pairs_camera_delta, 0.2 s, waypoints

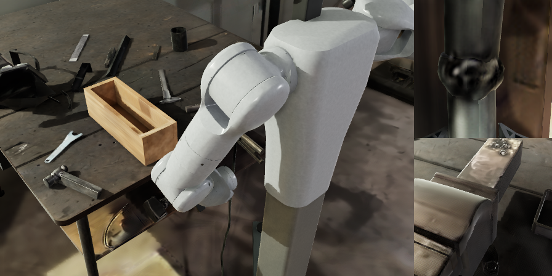R 350 -309 1307, -73 24 64, 44 -55 71, 81. L -94 187 1444, -48 20 85, 45 89 5, 26. Camera 1107, 0 -79 -62

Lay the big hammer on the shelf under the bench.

L: position x=-8 y=-1 z=+9 rotation rx=+0.1 ry=-0.1 rz=+0.1 grip=-26
